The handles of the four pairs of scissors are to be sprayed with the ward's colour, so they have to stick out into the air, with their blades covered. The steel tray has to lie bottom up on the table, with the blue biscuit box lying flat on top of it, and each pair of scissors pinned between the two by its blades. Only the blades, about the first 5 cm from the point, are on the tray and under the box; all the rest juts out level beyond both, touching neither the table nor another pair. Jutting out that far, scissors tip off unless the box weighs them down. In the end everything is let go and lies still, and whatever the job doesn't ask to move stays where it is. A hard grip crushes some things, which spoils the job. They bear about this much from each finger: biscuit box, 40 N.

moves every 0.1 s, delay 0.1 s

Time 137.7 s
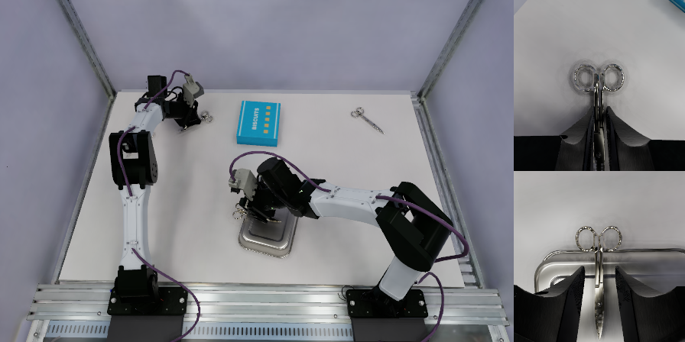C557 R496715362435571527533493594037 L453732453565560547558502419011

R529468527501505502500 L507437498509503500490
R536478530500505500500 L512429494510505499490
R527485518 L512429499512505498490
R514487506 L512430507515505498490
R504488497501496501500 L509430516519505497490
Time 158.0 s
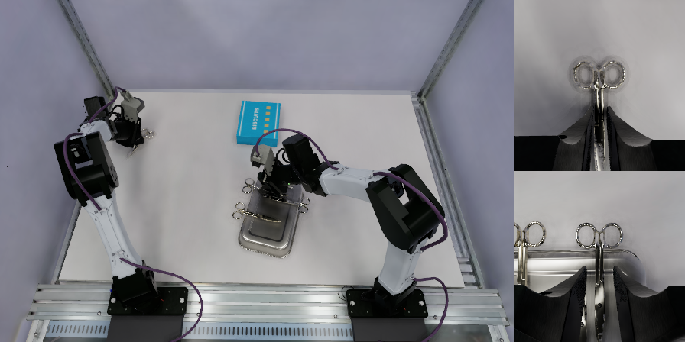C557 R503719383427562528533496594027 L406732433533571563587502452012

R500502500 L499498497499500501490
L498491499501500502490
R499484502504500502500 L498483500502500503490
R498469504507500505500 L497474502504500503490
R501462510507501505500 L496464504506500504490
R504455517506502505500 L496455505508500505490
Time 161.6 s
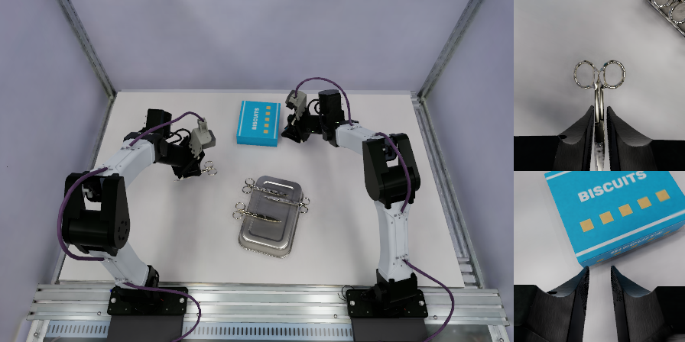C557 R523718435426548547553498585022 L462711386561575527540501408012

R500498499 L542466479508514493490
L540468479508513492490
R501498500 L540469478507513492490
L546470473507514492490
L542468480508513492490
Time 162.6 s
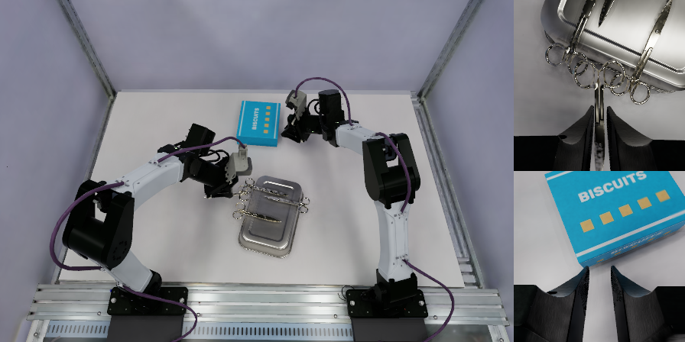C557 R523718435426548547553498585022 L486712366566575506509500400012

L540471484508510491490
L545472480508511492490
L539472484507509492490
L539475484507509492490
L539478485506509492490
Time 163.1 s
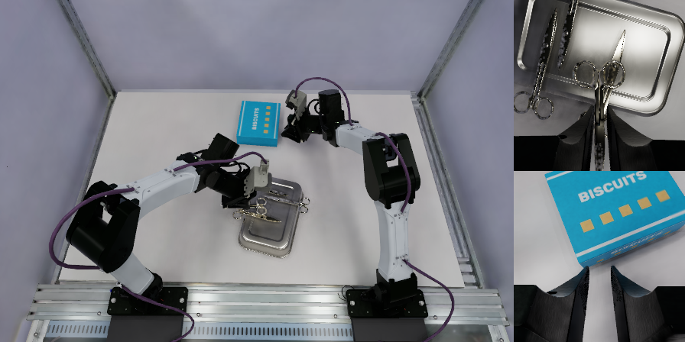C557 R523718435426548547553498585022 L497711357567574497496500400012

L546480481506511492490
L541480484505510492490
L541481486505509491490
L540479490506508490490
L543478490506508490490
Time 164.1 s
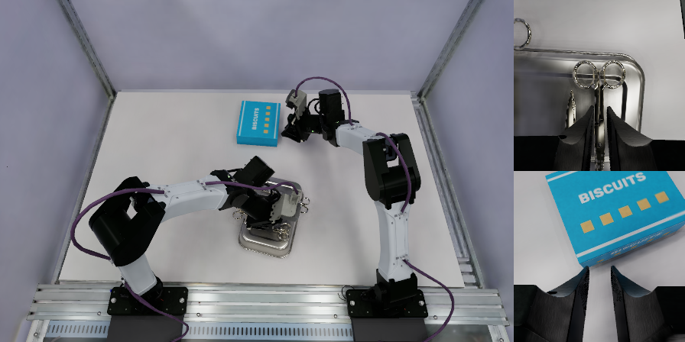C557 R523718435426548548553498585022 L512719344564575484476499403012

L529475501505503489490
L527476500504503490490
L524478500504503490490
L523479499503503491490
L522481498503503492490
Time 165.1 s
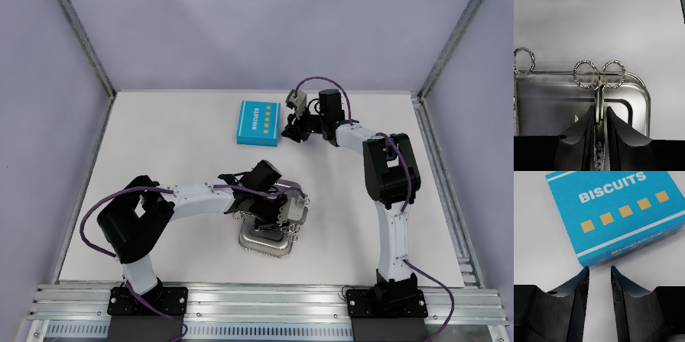C557 R523718435426548547553498585022 L518720343567573483473503404012

L514480498502502494490
L513480499502501494490
L511481502502501494490
L508483504501500495490
L505486503501500496490
L503489501501500497490
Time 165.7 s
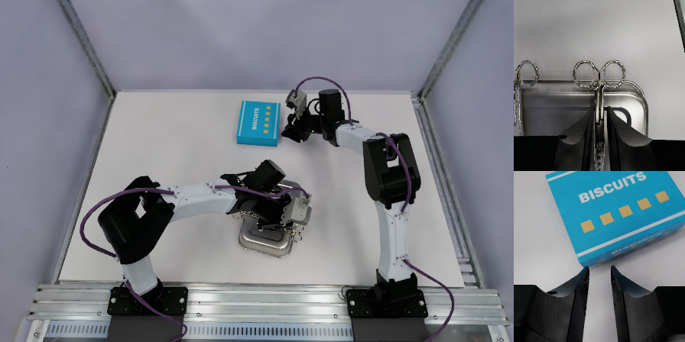C557 R523718435426548547553498585022 L521718343568571483472505404012

L501492500
L501493500
L500495499
L500498499
hold
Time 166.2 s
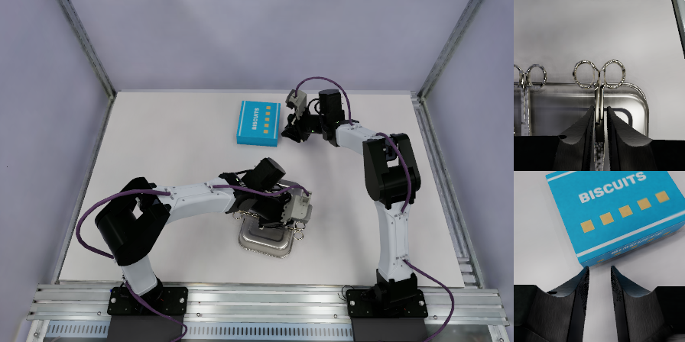C557 R523718435426548547553498585022 L522715343570570484472506404012

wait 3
L499507499499500501490
L498512498497500502490
L497515498497500503490
L497518497497500504490
L497519497497500504490
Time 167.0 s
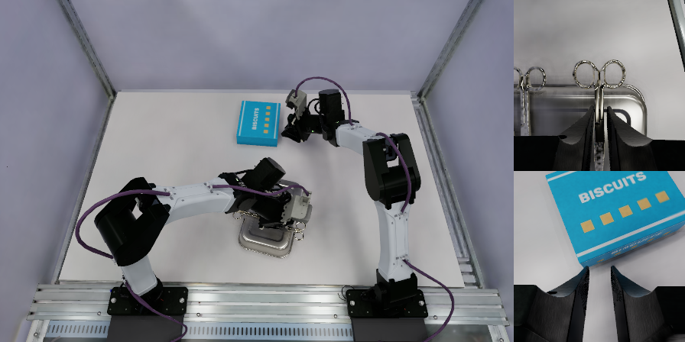C557 R523718435426548547553498585022 L522715343570569483471506404012

L497520497497500505490
L496519498497500504517
L497518498497500504517
L497516498497500504515
L497516498498500504500
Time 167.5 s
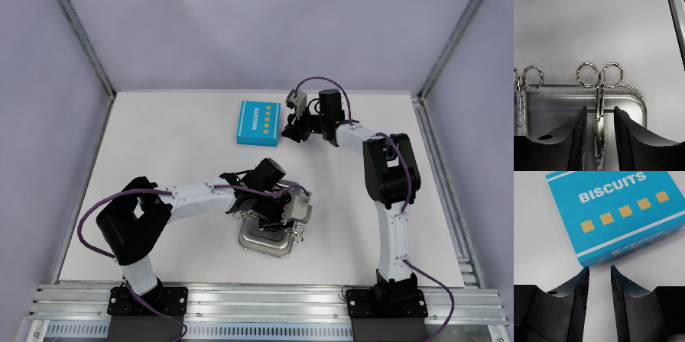C557 R523718435426548547553498585022 L522716342569570483471505404027

L497516498498500504500
L497514499498500503500
L498509500
L498505500
L499502500
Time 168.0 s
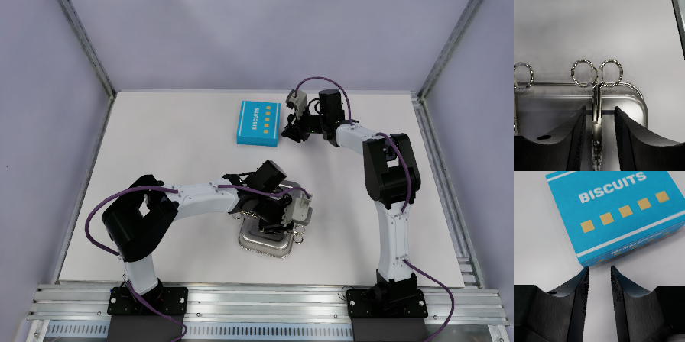C557 R523718435426548547553498585022 L521719342567571481471502404027

L501486501503500497500
L503470503506500493500
L500460509506498493500
L497451515505496493500
L492454526503493494500
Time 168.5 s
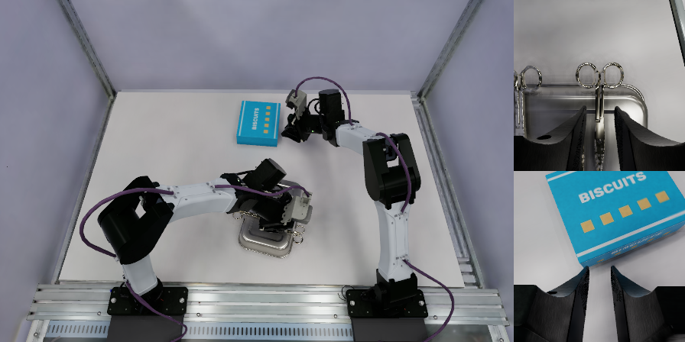C557 R523718435426548547553498585022 L522715343570570483471505404027

L488461536501490495500
L485467540500488496500
L483473539499488496500
L484475539499488495500
L485477540499488495500
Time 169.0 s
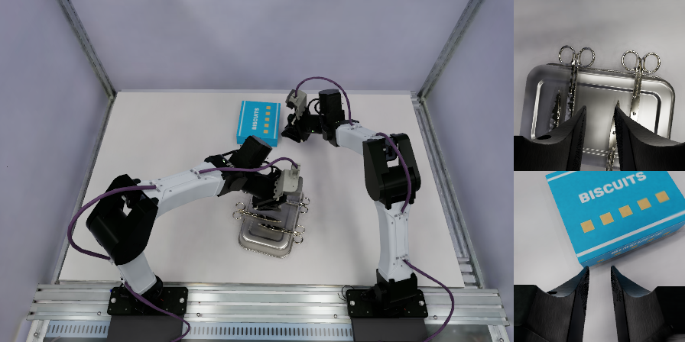C557 R523718435426548547553498585022 L518706357575566495485508401027

L489481530499491496500
L490484532499491495500
L490489533499491496500
L488492540498489495500
L491491536500490495500
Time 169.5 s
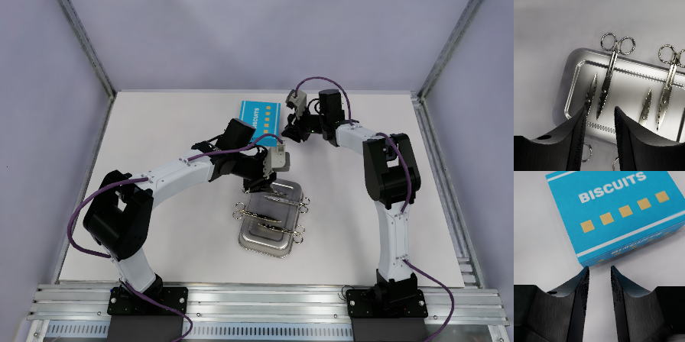C557 R523718435426548547553498585022 L512703370578563504499508400027

L492489538501490494500
L493488539501490494500
L491488546502488493500
L493489539502490494500
L490490541502490494500
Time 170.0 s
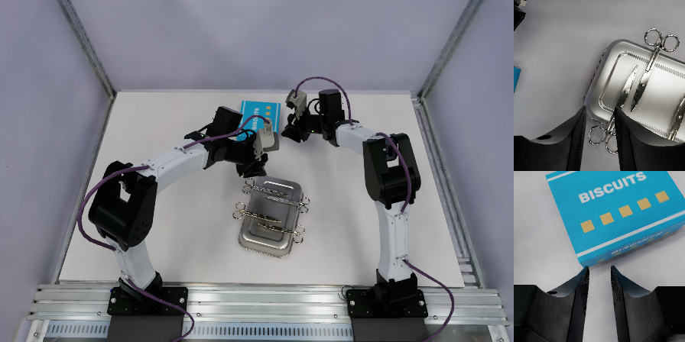C557 R523718435426548547553498585022 L508703384579560515514506401027

L492489542502490494500
L490489549503488493500
L492490540502490494500
L490491541502489494495
L491490543503489494495
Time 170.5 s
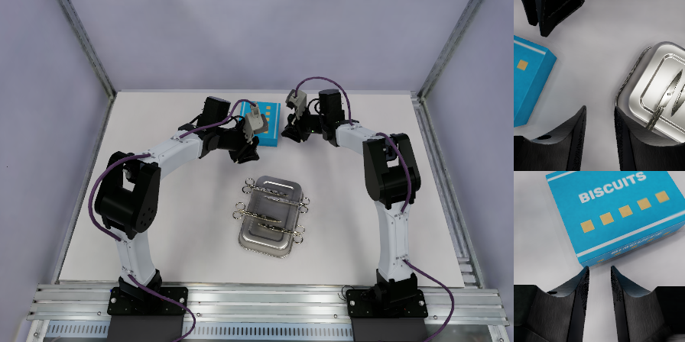C557 R523718435426548547553498585022 L503704398579557525528504404027

L489491549503488493500
L490491542503490494500
L488492543503489494500
L489491543504489494500
L488491550505488494500
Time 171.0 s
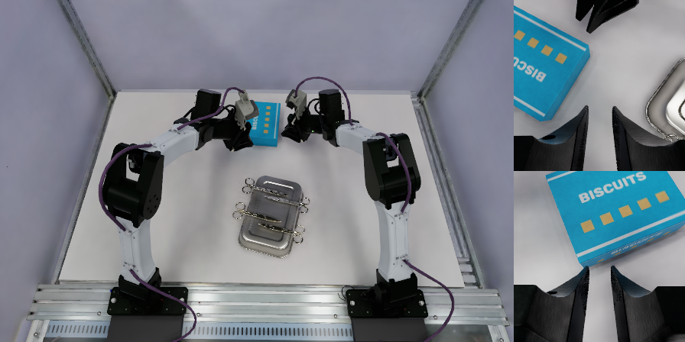C557 R523718435426548547553498585022 L499706411578553535540502408023

L489491542504489495500
L486493544504488495500
L485494545504488495500
L484496552504486494500
L485496544504488496500
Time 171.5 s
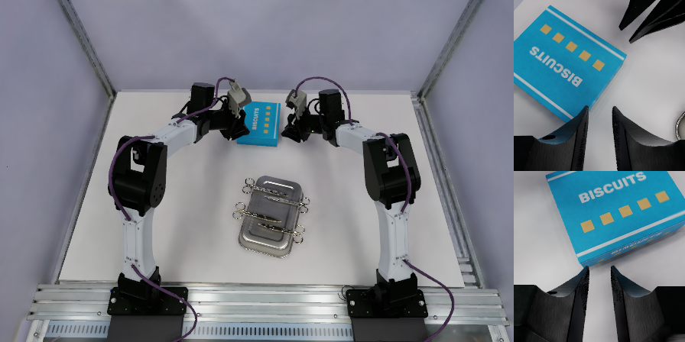C557 R523718435426548547553498585022 L496708425576547544550500413023

L484498543504487496500
L484498545504487496500
L484497550505486495500
L484497544504487496500
L484501536504488497500
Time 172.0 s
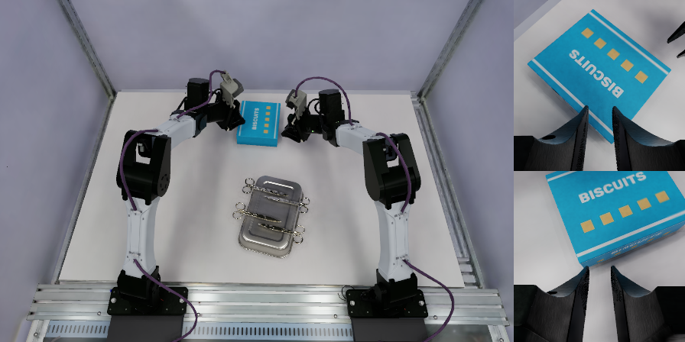C557 R523718435426548547553498585022 L492712439574543552559497419023

L487500531504490498500
L490499529505491498500
L491499527505492499500
L490498524504492499500
L490495523504492499500
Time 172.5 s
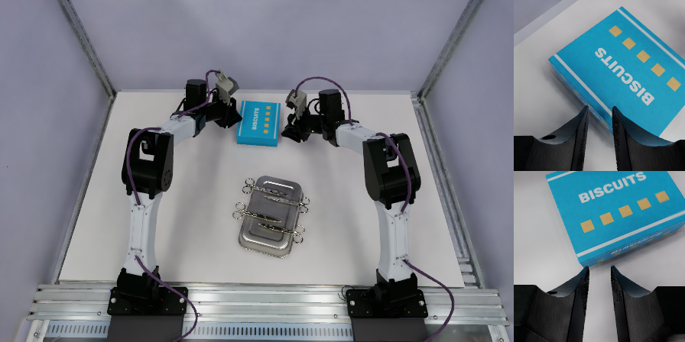C557 R523718435426548547553498585022 L490717445571542557564494424023

L490493522505493499500
L490493521505493499500
L491494520505493500500
L491495520504493500500
L492492518504494500500
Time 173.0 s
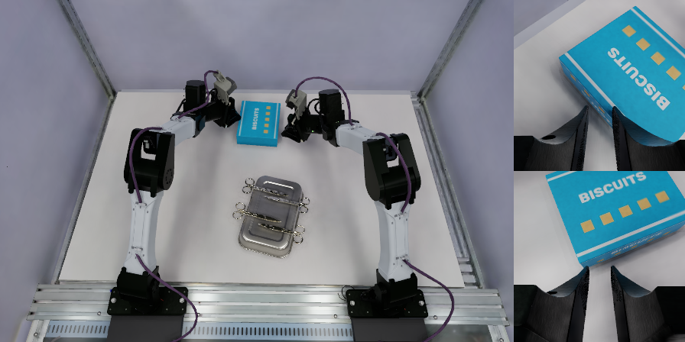C557 R523718435426548547553498585022 L489719449570541559566493426023

L492492516504494500500
L492492513504495500500
L492492513504495501500
L492492512504495501500
L493493512504495501500
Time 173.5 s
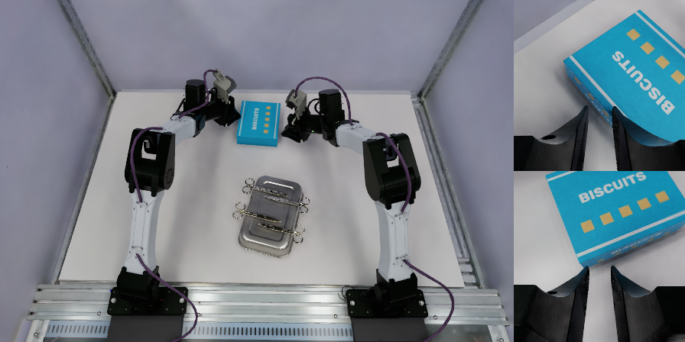C557 R523718435426548547553498585022 L488719450569540560567493426023

L494493511503496501500
L496493508503497500500
L498495505
L499498501
hold
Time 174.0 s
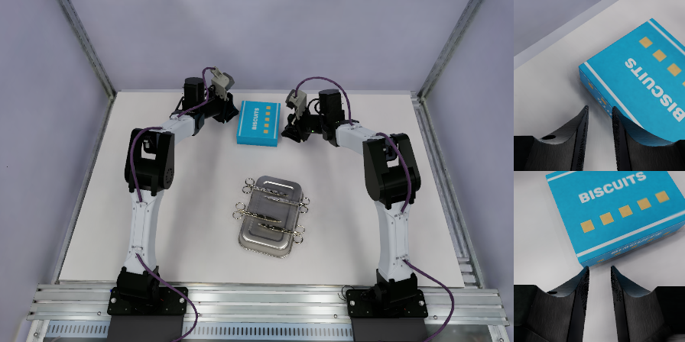C557 R523718435426548547553498585022 L487718453567538564570496429023

hold
hold
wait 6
R498515499500499499478 L501515496499501500477
R496530499500499499478 L502530493498502500477
R496535501500499499487 L502538491498502500487
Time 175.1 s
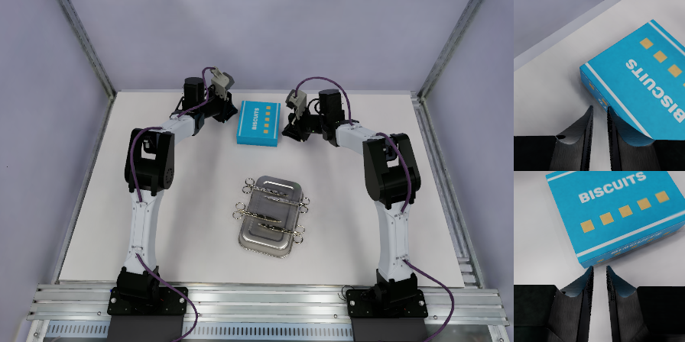C557 R523718435426548548553497585006 L487718454567538564571497429007

R496540503 L502545490497502501500
R491532505500501499500 L510533492
R484520507 L519516497500501500500
R481506501502499500500 L523502498501504499500
R478499494501497501500 L526496498501507499500
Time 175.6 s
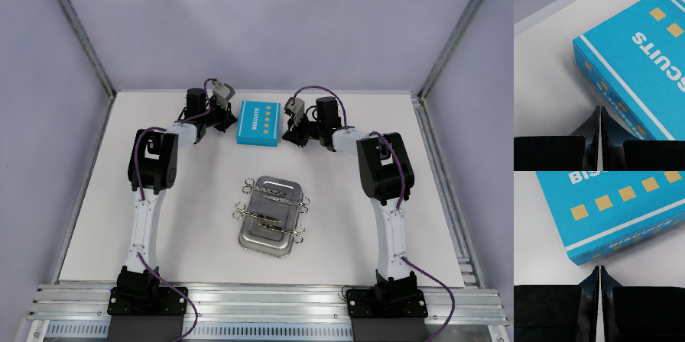C557 R523727436427549548554497584000 L487728452566540563570495429000

R480496491501496502500 L524500496499509499500
R484494491502496503500 L521503494497511499500
R489493491502497503500 L522507491495512499500
R490492490502497502500 L527508489495514499500
R492489490502497502500 L529508489496514499500
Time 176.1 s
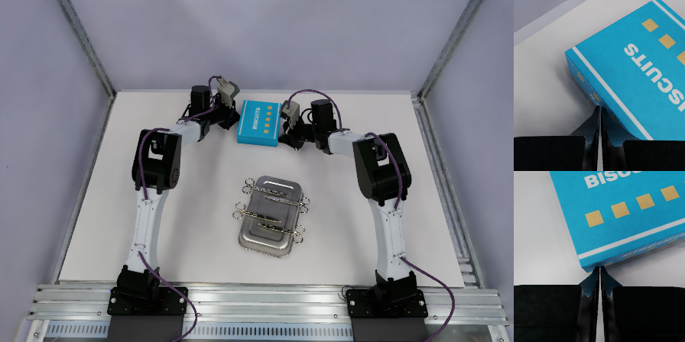C557 R520729433427549546552497586000 L491727453569539561568494427000

R494485492503497503500 L531508488496514499500
R497483492504497503500 L533507487496515500500
R500483493504497503500 L537507486496515500500
R502484492504497503500 L539507485497515500500
R502485491503496503500 L539507483497515500500
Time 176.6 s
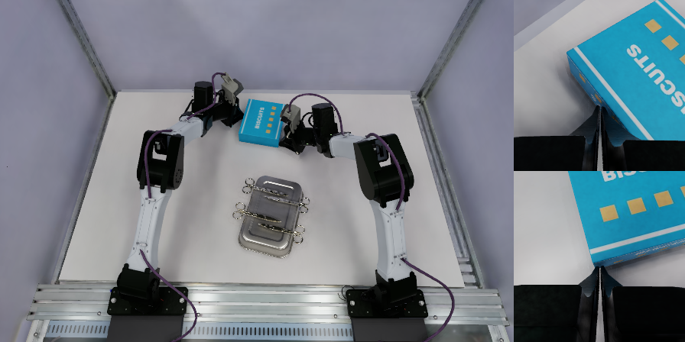C557 R520729430427550546551497586000 L494727455573539556563494422000

R503485489504496503500 L542507480496516499500
R504486488504496503500 L544507479496516499500
R505486486504496503500 L545506477496516499500
R505486487504496503500 L544506476497515500500
R505486486504495503500 L544505475497515500500
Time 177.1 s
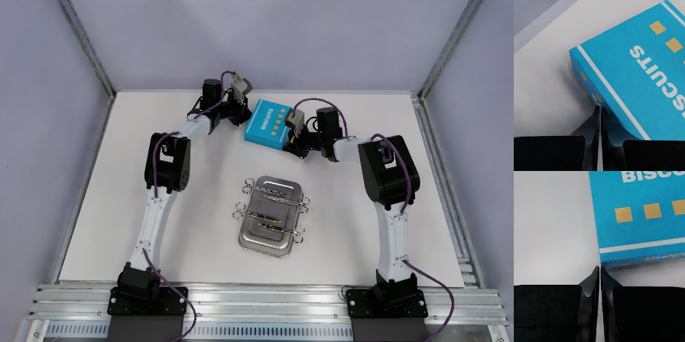C557 R523729425426550544550498586000 L502728455577540550556494418000

R505486486504495503500 L543505474497514499500
R504487486504495502500 L542503474497514499500
R504488486504496502500 L540501475498513499500
R502489487503496502500 L537498476499512499500
R502490488503497502500 L534497477499512499500
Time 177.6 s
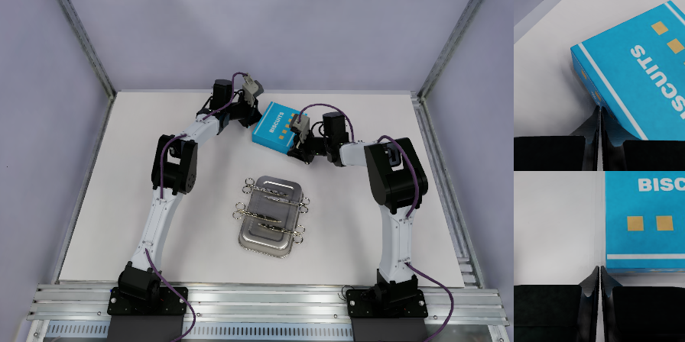C557 R527729420425551543549498587000 L510728452580540545551494414000

R500491493503497503500 L526498482499510499500
R499491496503497503500 L520498486500508499500
R504489499502497503500 L504495494500506499500
R510487499501498503500 L489492501501504499500
R512487498501498502500 L484490503502503500500
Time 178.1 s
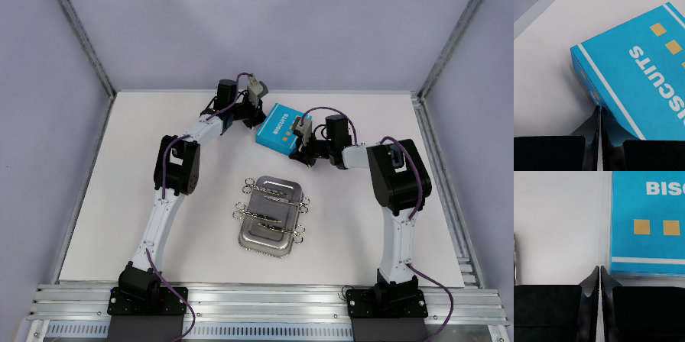C557 R528729418425550543548497588000 L513727450581540543549494413000

R510475500500496502500 L488474499501504500500
R506465501500494502500 L491458497501504500500
R506461508499491504514 L496444489502508500500
R507458518500489505513 L501430483504511499500
R510462521500488506512 L501421479505513499500
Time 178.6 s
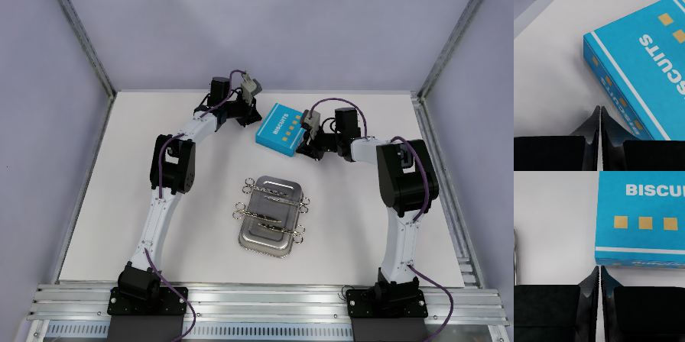C557 R534721421424549542547497588006 L508725450581542541548492413000

R507480510498490505540 L503430482506511499540
R508501508494488506540 L499440474506515498540
R510514510491486508540 L494454464505519498540
R511513515492487508533 L493466461503520498520
R513516516494488510528 L491484457503521497540
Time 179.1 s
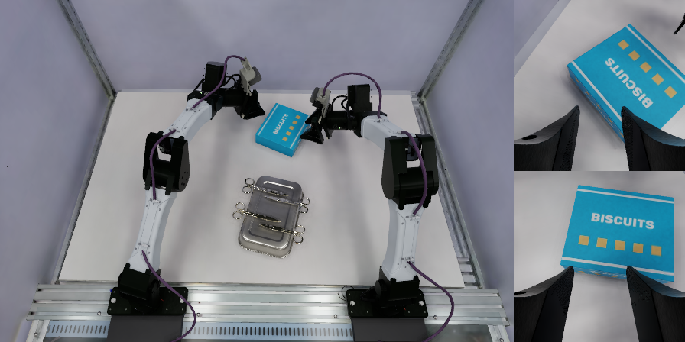C557 R539711433417543537538494592062 L507708445587539532536496407046

R512520511495489511514 L493499454503522495534
R506521509496489511500 L495507455503520495519
R500526501496491508500 L498513466505517494500
R497525495496493506500 L501513477507513494500
R494520492497495505500 L502511484508511494500
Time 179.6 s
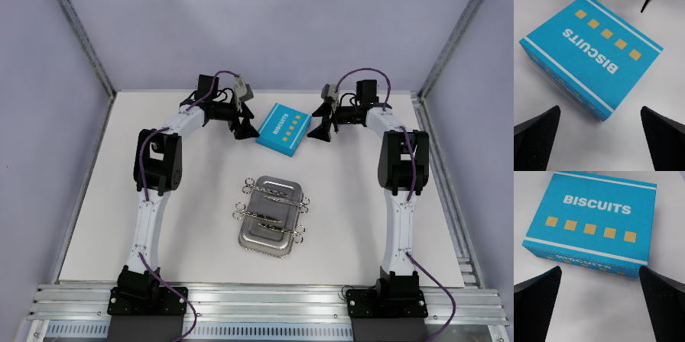C557 R545718441412538530532497595083 L502716432592537515519493402083

R494515494498496504500 L503505489508509494500
R494518496498496504500 L503505494507507495500
R494522496498497503500 L502509496505505496500
R494526496498497503500 L502514496503504497500
R494521496498497503500 L501515494501504498500
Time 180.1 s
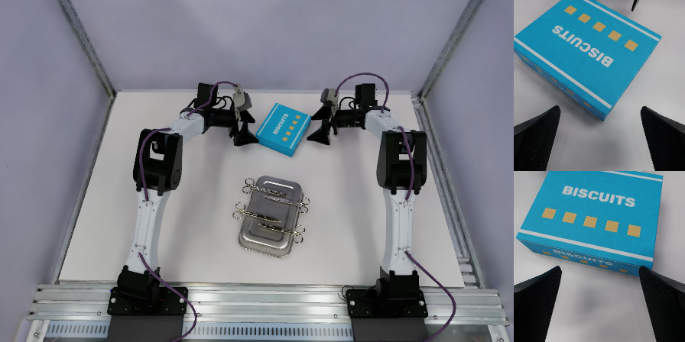C557 R545722441412537529530497595083 L502720431593533514514500401083

R495518495498497503500 L501519493500504499500
R496517495498498503500 L500521492499504499500
R495518495498498503500 L500521492498503499500
R495519495497498502500 L500522491498503499500
R495518495497498502500 L500519491498503499500
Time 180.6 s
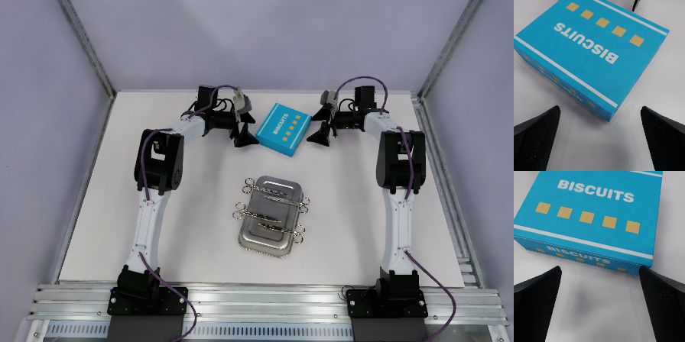C557 R545724442412536530530494595083 L503723432594532514514503401083

R495517494496498502500 L500519493498503499500
R496516494496498502500 L500518494498503500500
R496516494496498502500 L500517494498502500500
R496516494496498502500 L500514493498502500500
R495515494496498502500 L500510494
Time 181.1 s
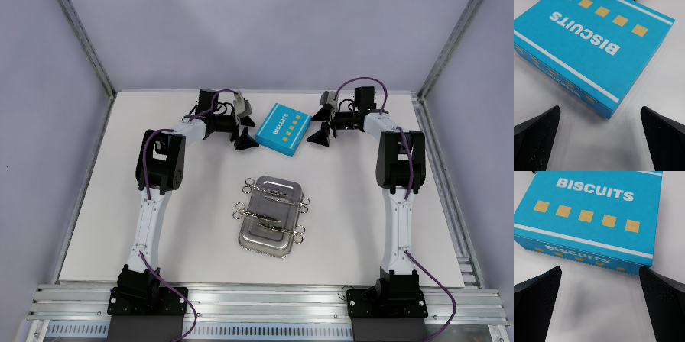C557 R545725442412536530531494595083 L502726432594532514514504401083

R496513494496498502500 L500509493498502500500
R496507495498498502500 L500510492497502500500
R496499497499498502500 L500510492497502500500
R497495498 L500510492497502500500
R497495499 L500508494498502500500
